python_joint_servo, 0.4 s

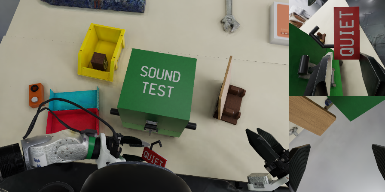R joints 16 -47 -52 -16 -81 -61 -26, 235 -245 177, 80 58 -16, -30 62 73, 78. L joints -53 84 -69 -35 -21 -18 -15, 171 11 134, 8 -93 -37, -79 17 -59, 31. Camera 81 -3 683, 40 4 -92, 11 -99 0
right.servo_j([0.285, -0.826, -0.910, -0.273, -1.416, -1.071, -0.447])
right.gripper.move(0.078)
left.servo_j([-0.919, 1.471, -1.204, -0.614, -0.362, -0.321, -0.257])
left.gripper.move(0.031)

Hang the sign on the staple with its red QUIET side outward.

right.servo_j([0.299, -0.820, -0.928, -0.294, -1.449, -1.063, -0.446])
right.gripper.move(0.079)
left.servo_j([-0.652, 1.431, -1.304, -0.724, 0.260, 0.006, 0.201])
left.gripper.move(0.021)
